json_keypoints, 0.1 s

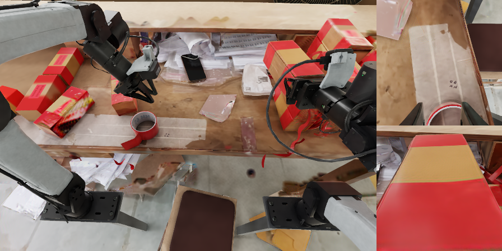R 293 -289 218, 95 10 -31, 11 -99 -1, 78. L 278 126 171, -11 -61 -79, -99 17 1, 30. Camera -82 1 553, 56 3 -83, 3 -100 -1
{"right": {"points": [180.0, -301.8, 255.4, 288.1, -240.5, 218.7, 298.7, -338.1, 217.8]}, "left": {"points": [291.8, 198.4, 265.3, 253.6, 129.8, 171.1, 302.7, 121.3, 170.6]}}

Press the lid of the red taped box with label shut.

{"right": {"points": [173.4, -321.5, 270.0, 288.8, -288.1, 242.0, 291.1, -345.2, 241.8]}, "left": {"points": [291.8, 198.4, 265.3, 253.4, 129.9, 171.1, 303.0, 121.4, 170.6]}}
